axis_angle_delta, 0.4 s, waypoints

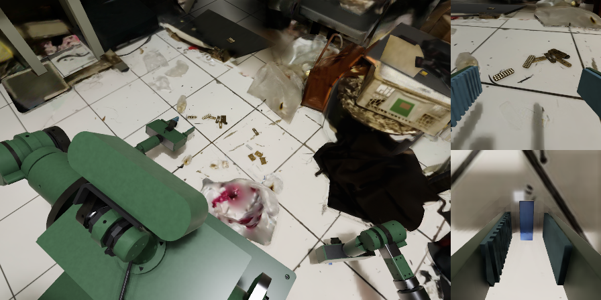R 337 -365 17, -1 -1 -100, 64 -77 0, 28. L 464 395 92, 92 -1 -39, -1 -100 -2, 86. Camera 8 -137 974, 43 30 -85, 57 -82 0

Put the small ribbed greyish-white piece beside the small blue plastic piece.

right position: 0.2 0.0 2.3; gripper: 2.8
left position: 0.0 0.0 0.0
